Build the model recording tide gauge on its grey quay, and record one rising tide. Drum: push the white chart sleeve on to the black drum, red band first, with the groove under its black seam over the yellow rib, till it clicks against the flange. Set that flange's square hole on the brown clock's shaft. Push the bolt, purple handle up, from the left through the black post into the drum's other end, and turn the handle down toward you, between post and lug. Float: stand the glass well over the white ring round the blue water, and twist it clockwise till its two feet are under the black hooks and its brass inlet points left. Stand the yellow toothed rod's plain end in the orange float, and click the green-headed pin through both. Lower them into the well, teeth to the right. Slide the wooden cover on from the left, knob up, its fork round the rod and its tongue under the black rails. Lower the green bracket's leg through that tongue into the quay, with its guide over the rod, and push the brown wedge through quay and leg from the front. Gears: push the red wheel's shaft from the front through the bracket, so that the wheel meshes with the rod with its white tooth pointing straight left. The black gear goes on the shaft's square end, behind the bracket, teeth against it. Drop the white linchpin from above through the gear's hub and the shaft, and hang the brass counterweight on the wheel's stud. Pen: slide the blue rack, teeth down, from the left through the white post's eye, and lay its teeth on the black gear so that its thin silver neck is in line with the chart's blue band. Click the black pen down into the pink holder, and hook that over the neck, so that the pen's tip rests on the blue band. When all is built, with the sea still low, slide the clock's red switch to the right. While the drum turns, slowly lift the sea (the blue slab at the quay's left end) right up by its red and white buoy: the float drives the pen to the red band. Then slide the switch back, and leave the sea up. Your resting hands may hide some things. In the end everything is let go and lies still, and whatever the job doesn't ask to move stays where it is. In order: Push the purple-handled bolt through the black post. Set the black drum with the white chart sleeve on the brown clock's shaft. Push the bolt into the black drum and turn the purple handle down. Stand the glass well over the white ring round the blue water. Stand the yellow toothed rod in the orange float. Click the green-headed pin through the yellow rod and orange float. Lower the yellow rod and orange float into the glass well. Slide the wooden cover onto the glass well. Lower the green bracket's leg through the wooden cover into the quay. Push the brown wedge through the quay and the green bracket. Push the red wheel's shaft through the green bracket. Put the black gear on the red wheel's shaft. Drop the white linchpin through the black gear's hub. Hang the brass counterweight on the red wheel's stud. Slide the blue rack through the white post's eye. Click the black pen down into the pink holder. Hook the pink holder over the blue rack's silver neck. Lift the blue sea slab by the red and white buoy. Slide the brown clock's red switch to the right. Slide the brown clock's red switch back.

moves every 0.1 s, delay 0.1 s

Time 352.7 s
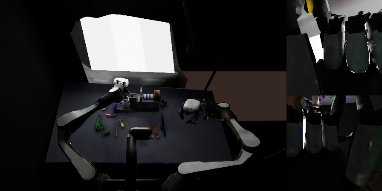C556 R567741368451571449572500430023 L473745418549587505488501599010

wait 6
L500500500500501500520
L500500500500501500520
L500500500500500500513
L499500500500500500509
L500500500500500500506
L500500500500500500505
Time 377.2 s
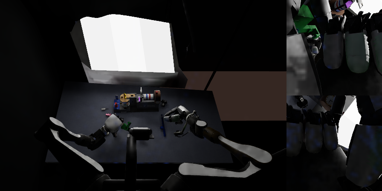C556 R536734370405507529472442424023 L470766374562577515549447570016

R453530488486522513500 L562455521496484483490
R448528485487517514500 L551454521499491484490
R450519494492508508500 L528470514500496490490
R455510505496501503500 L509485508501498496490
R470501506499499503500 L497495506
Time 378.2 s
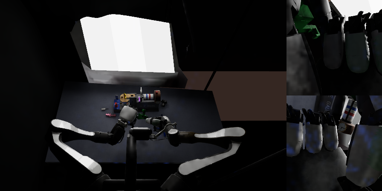C556 R511744370419496558466422447023 L493751380573565523522446581016

L498498502
hold
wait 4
R496500503499499499500
R494499506498498499500
R492497507499498500500
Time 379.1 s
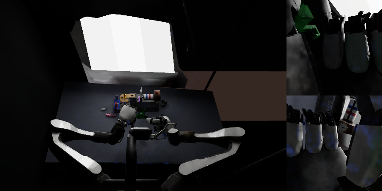C556 R512745371419498558464422448023 L492751381573564524521446581016

R493497506499498500500
R493498505
R492497506499499500500
R492497505499498499500
R494498504
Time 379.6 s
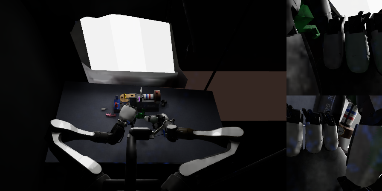C556 R509744373417501556465422449023 L492751381573564524521446581016

R497498502500499500488
R498500500500500500488
R499499500500500501492
hold
hold
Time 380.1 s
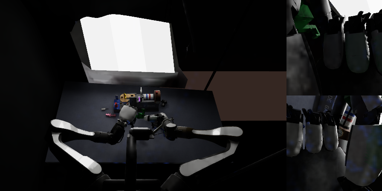C556 R508744374416501555465422449011 L492751381573564524521446581016

hold
hold
R500500500500500500492
R500500500500500500492
hold
hold
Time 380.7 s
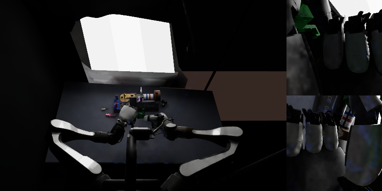C556 R508744374416501555465421449009 L492751381573564524521446581016

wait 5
L500500500500500500517
L500501500500500500517
L500500500500500500512
L500501500500500500507
L500501500500500500506
L500501499500500500505
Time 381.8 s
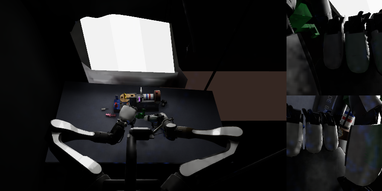C556 R508744374416502555465422449009 L492751381573564525521445581021

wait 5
L489489497
L478478495500501501500
R493495506503496498496 L461486508494500511500
R487490512505492496496 L449499523488499521500
R478481525508489493496 L439506524482501520500
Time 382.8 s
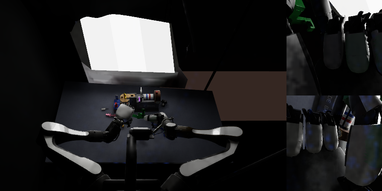C556 R507743375414503552464424446009 L485749380567572518528454584022

R472476533510486492496 L436505519479504516500
R466466546513484490496 L435500508479507510500
R462461553515483487496 L441492499480509501500
R461454556515483486496 L442483490484513497500
R461452554513484484496 L445476484487515492500
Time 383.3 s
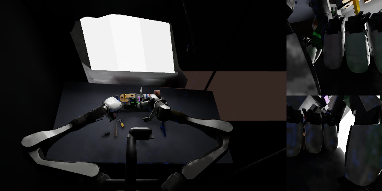C556 R495732394406519527467445423009 L459751383549585480549492587022

R464452549512486485496 L447467475489516484500
R466453543511486485496 L440466470494518485500
R468454537509485481496 L441482471493511494500
R469452534509484479496 L445499473491506503500
R471458527508483477496 L467503485495503504500
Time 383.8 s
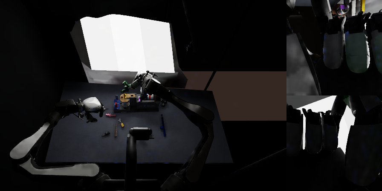C556 R485713416414551507476472407009 L434740371553572454569496572022

R474467520506483476496 L488501493497501501500
R479489511502482474496
R484507505500481472496
R490525499497483474496
R494536495495486478496
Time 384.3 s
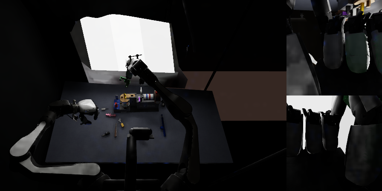C556 R481706424451586488499485401009 L429741368550571450570500571022

R497536494495490484496
R500530494496493488496
R500524496497495493496
R500519498498497496496
R499510499
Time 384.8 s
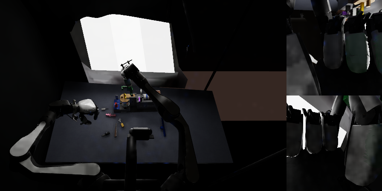C556 R481722422475594475510477403009 L429741368550571450570500571022

R500504500
hold
R499499500
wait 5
R501501501501500500496
R503503502501501500496
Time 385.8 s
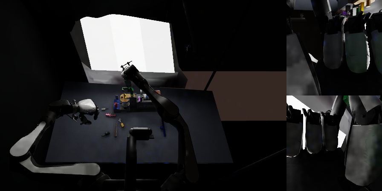C556 R481724422476594475510476403009 L429741368550571450570500571022

R503504502
R503505502
R502506501
R502506500
R502506500
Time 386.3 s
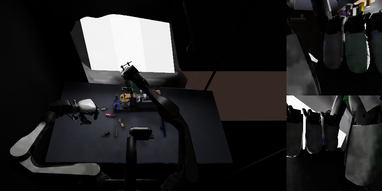C556 R481725423476594475510477403009 L429741368550571450570500571022

R502505500
R502507500
R501509500
R501509500
R502509500
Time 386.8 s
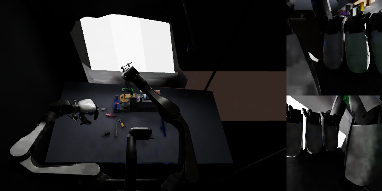C556 R481727423476594476510478403009 L429741368550571450570500571022

R502510500
R502509499
R502509499
R502509499
R501509500
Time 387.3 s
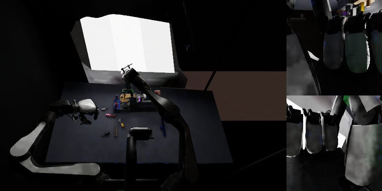C556 R481730423476594476510478403009 L429741368550571450570500571022

R501510500
R501510499
R502509499
R502509499
R502509500
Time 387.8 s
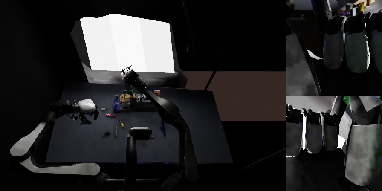C556 R481733423476594476510478403009 L429741368550571450570500571022

R502509500
R502510499
R501512499
R502513499
R503515499
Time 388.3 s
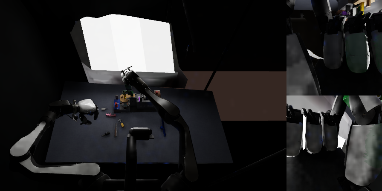C556 R481734423475594477510478403009 L429741368550571450570500571022

R502517499
R503519499
R500500500500500500496
R500500500
R501503500
R501503500
R503501499
R504499497
R504502498
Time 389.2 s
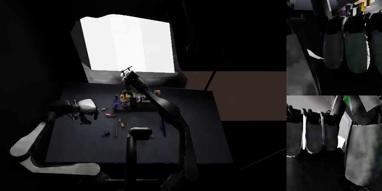C556 R481734423475594477510479403009 L429741368550571450570500571022

R504507499
R503509499
R503510499
R503511499
R502510499
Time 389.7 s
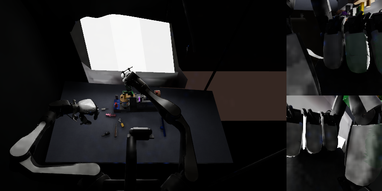C556 R481735423474594477510479403009 L429741368550571450570500571022

R502512499
R503515499
R503515498
R503518498
R500500500500500500496
R500500500
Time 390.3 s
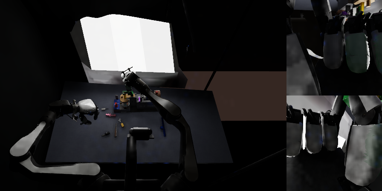C556 R481735423474594478510480403009 L429741368550571450570500571022

R500503500
R501503500
R503503498
R505504496
R504507496
R504509497
R504511498
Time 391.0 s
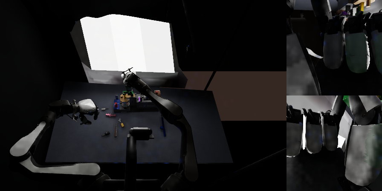C556 R481735423474594479511481402009 L429741368550571450570500571022

R503513498
R503515497
R503517497
R503519497
R503521496
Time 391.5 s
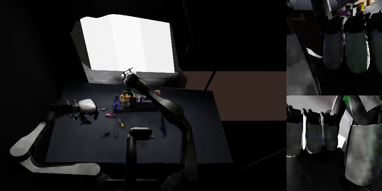C556 R482735423473594480511482402009 L429741368550571450570500571022

R503523496
R500500500500500500496
hold
R500504499
R500504499
R501500499
R501496499
R501494498498500499496
R500494498496500498496
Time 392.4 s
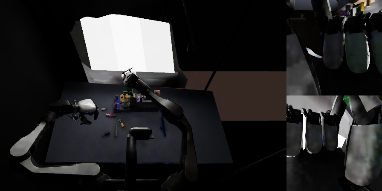C556 R482735423474594480511482402009 L429741368550571450570500571022

R499495498495501498496
R498498497496502499496
R498500497497501499496
R500501497
R500501496
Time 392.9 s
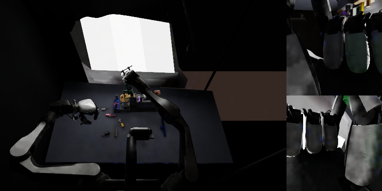C556 R482733423477594476511479403009 L429741368550571450570500571022

R500501496
R500501497
R501501498
R500501497
R500501497
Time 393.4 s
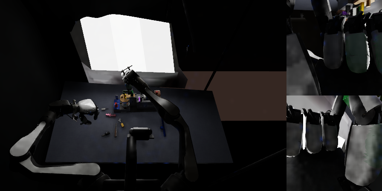C556 R482733423477594476511478403009 L429741368550571450570500571022

hold
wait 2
R502504500500498500496
R503506500500496500496
R502508500
R501510501
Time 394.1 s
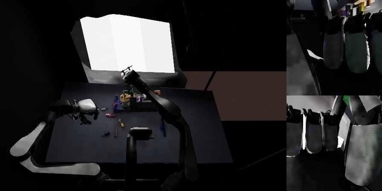C556 R482733423477594475513478403009 L429741368550571450570500571022

R501512501
R501514501
R501517501
R501519500
R500500500500500500496
R500500500
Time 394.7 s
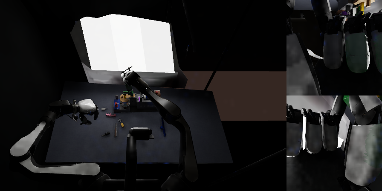C556 R482736423476594475513478403009 L429741368550571450570500571022

R500498501
hold
R500500502
R500501503
R498502503
R499503503
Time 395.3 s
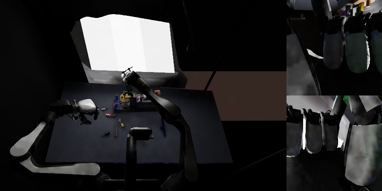C556 R482736422477594474513477404009 L429741368550571450570500571023

R500504503
R500506503
R500506503
R500506503
R500506503
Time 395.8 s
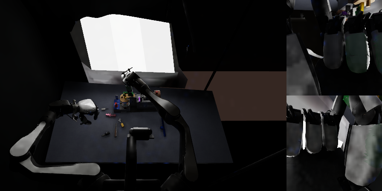C556 R482738423477594474513477404009 L429741368550571450570500571023

R500506503
R500506503
R500506503
R500506503
R500507503
